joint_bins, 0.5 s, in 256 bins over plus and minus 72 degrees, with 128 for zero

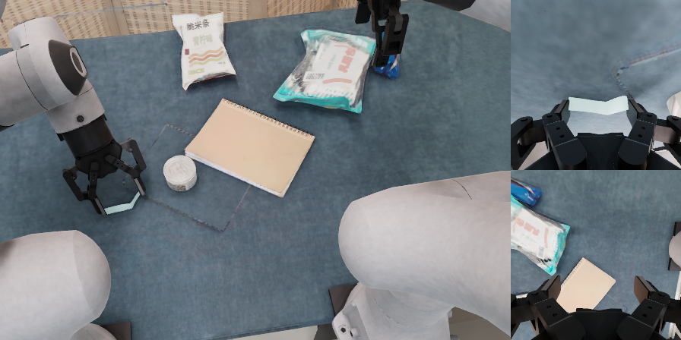R joints 0 -41 -1 -154 -1 112 45, 326 -256 303, -1 0 -100, -100 0 1, 85. L joints 9 19 -12 -145 -16 125 -58, 283 171 21, -59 -25 -76, 38 -92 0, 66. Camera -200 5 852, 52 -9 -85, -17 -99 0

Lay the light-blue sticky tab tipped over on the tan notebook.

128 128 128 128 128 128 128 255 128 116 128 126 127 118 127 77
